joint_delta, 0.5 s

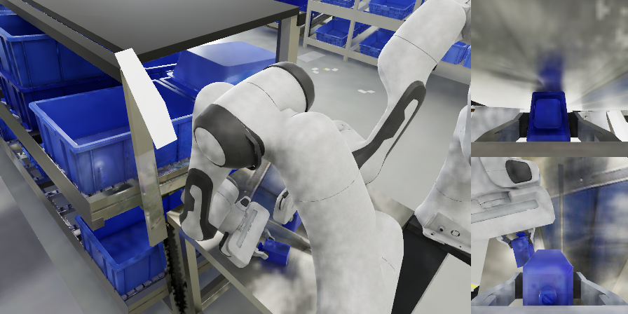R joints 26 11 31 -137 -11 146 99, 267 126 145, 1 1 -100, 20 -98 0, 46. L joints 18 31 -19 -136 -16 110 30, 287 207 35, -79 -36 -50, 42 -91 0, 41. Camera -106 695 843, 58 -54 -61, -68 -73 0

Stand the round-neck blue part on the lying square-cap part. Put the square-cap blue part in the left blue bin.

R552612491618420467462454 L498507501503502505500459
